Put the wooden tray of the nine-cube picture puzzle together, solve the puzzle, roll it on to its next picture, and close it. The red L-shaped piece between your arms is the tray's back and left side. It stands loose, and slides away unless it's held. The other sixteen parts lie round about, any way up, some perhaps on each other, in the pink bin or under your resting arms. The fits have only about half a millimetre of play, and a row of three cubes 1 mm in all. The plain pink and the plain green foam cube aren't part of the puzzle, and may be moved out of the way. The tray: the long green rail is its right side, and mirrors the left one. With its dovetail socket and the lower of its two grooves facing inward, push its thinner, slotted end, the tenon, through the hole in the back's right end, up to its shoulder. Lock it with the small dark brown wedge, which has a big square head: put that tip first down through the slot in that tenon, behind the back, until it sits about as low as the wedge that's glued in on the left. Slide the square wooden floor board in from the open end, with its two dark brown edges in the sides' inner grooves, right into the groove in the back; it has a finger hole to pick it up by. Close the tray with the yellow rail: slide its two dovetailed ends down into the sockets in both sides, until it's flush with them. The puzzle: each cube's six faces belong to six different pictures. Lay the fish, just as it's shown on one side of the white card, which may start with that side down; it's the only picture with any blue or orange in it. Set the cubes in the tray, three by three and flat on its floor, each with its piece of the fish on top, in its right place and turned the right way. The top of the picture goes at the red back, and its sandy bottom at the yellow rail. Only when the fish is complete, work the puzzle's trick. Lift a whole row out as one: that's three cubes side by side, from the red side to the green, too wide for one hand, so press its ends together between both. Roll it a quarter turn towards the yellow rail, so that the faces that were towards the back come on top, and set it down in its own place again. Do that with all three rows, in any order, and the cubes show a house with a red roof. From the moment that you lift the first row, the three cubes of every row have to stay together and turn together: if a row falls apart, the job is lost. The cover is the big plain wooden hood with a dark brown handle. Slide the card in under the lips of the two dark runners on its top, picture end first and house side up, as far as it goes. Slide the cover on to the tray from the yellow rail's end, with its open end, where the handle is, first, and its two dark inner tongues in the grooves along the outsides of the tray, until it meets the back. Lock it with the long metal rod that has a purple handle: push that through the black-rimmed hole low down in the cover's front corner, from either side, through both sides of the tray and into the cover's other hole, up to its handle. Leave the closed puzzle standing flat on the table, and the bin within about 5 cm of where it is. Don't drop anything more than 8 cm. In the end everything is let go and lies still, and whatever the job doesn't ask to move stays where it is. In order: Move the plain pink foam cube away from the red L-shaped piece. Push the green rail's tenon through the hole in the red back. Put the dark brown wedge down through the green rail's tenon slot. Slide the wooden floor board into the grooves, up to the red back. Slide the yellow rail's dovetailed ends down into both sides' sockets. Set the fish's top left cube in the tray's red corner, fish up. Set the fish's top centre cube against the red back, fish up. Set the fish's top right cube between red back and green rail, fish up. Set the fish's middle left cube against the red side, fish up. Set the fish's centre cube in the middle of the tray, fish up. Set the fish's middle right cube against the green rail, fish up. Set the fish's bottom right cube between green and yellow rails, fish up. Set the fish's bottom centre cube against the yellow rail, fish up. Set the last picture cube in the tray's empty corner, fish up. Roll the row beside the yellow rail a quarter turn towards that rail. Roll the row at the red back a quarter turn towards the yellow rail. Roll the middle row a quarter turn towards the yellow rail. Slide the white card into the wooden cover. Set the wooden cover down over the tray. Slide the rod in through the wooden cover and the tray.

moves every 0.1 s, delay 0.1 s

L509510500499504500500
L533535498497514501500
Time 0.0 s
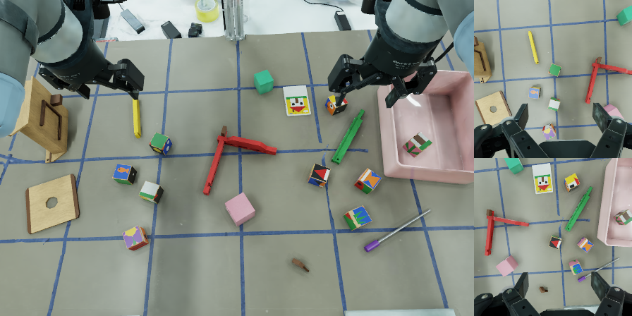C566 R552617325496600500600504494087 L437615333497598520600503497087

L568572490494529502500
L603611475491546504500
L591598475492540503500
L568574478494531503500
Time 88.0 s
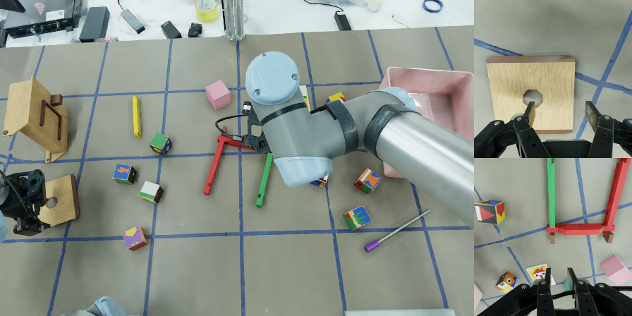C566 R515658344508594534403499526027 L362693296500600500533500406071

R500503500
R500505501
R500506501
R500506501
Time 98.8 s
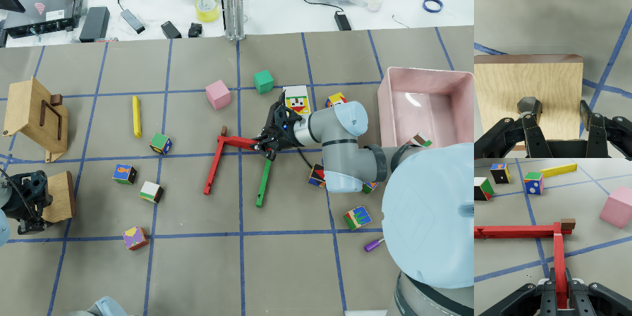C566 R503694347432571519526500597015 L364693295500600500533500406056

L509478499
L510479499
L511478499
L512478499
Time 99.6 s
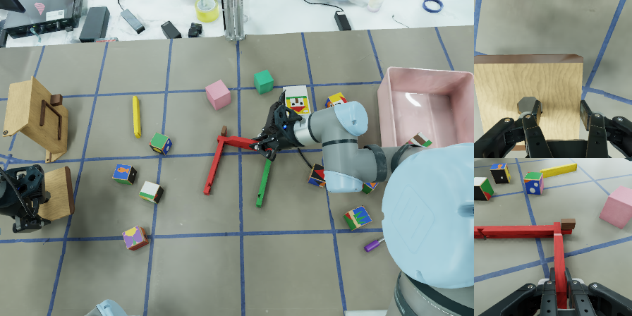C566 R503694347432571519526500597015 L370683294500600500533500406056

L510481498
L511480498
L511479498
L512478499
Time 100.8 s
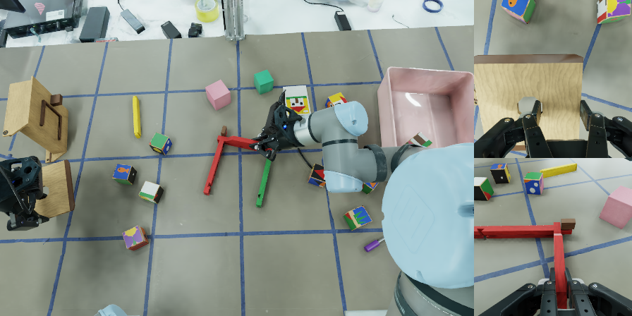C566 R503694347432571519526500597015 L378669293500600500533500406056

L507487499
L506488499
L506489499
L505490499
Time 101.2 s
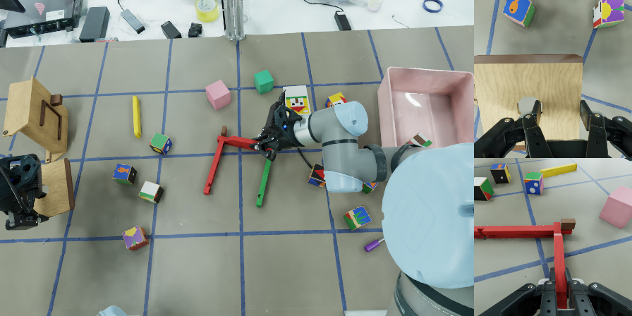C566 R503694347432571519526500597015 L379666293500600500533500406056

L505490499
L504491499
L504492500
L503493500
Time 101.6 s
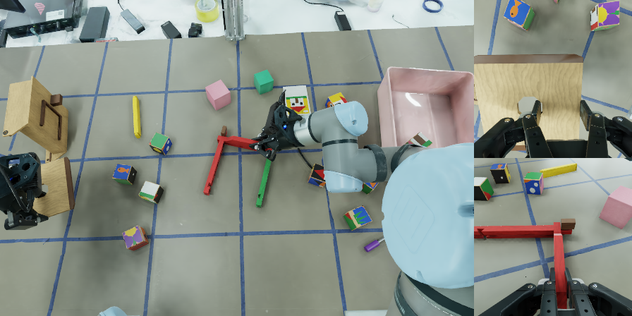C566 R503694347432571519526500597015 L380664292500600500533500406056

L503494500
L503494500
L502494500
L502495500
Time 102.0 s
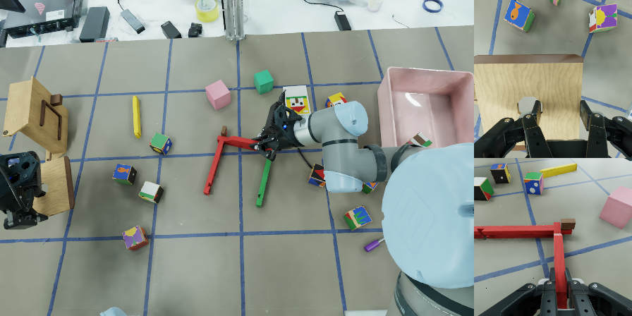C566 R503694347432571519526500597015 L381663292500600500533500406056

L502495500
L502495500
L502495499
L502495499
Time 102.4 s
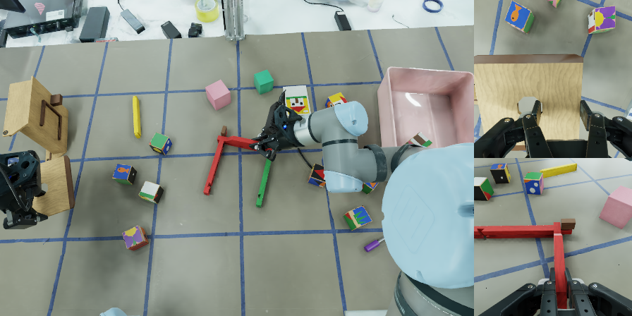C566 R503694347432571519526500597015 L382662292500600500533500406056

L502495499
L502495500
L502496500
L502496500
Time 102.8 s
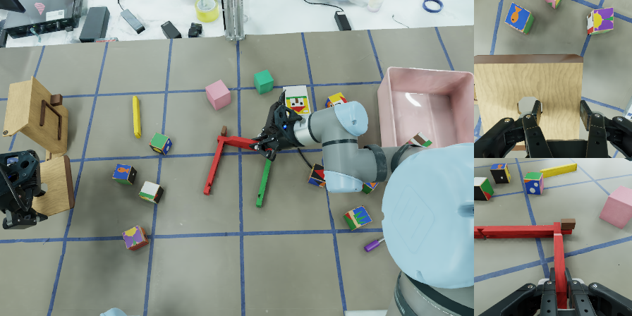C566 R503694347432571519526500597015 L382661292500600500533500406056

L501496500
L501497500
L500498500
hold
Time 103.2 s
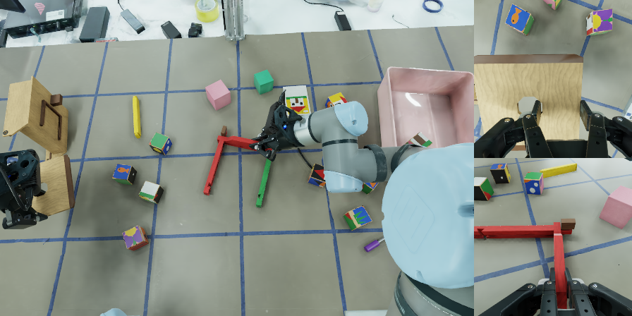C566 R503694347432571519526500597015 L383660292500600500533500406056

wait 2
L504500502500501501490
L515504507500503501490
L532510514500507500490
L553518521500510500490
L577527525500514500490
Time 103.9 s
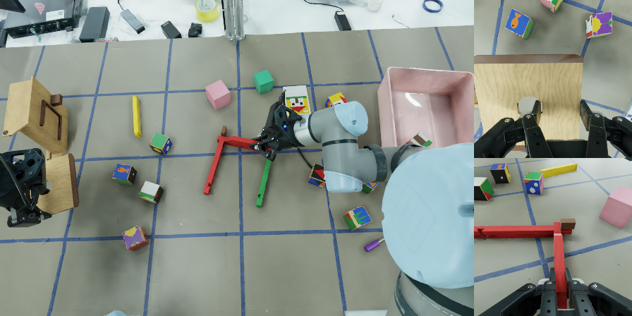C566 R503694347432571519526500597015 L387661294499600500530500405056

L600535524500518500490
L621542518500521500490
L599534511500517500490
L610537501500519500490
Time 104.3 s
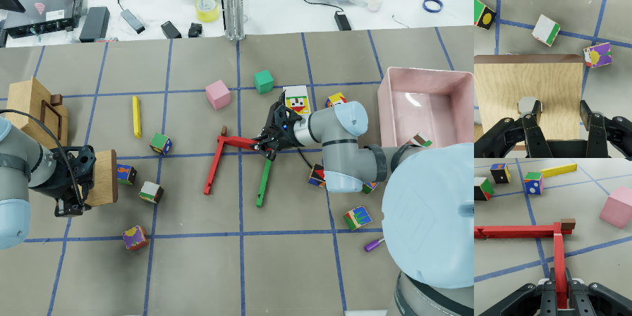C566 R503694347432571519526500597015 L411669300499600500516500401056

L620540489500520500490
L597533488500516500490
L608537476500518500490
L613539464499518500490
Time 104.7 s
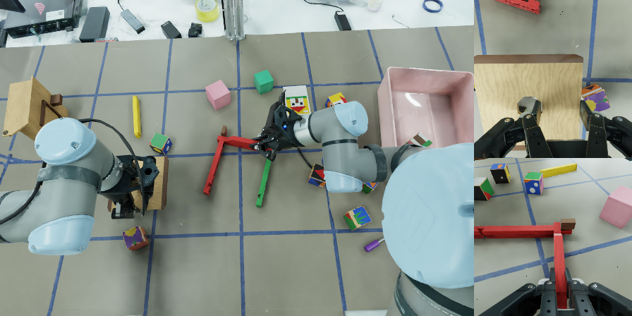C566 R503694347432571519526500597015 L437678299499600500501500400056

L589531468499515500490
L593533457499516500490
L590533450500516500490
L587533445500516500490
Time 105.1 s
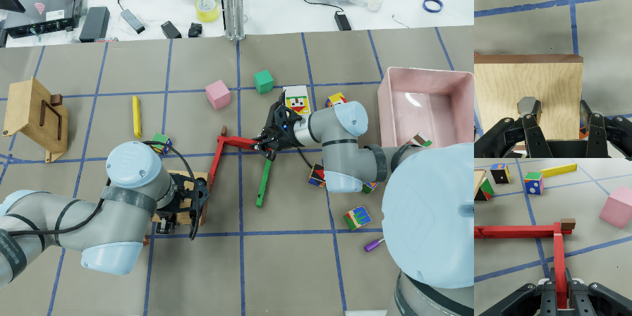C566 R503694347432571519526500597015 L460686290499600500487500401056

L577531445500514500490
L558524455500511500490
L538517468500507500490
L521510480500504500490
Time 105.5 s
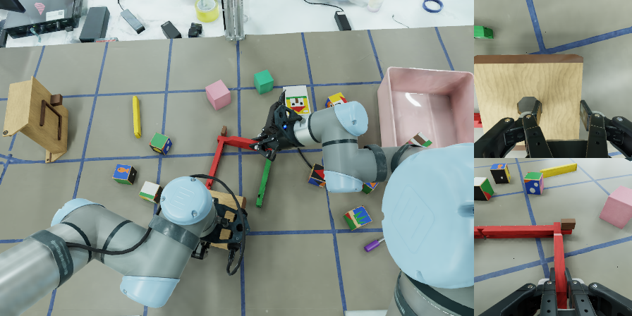C566 R503694347432571519526500597015 L478692279500600500476500403056

L511506489
L505503494
L502502497
L500502498
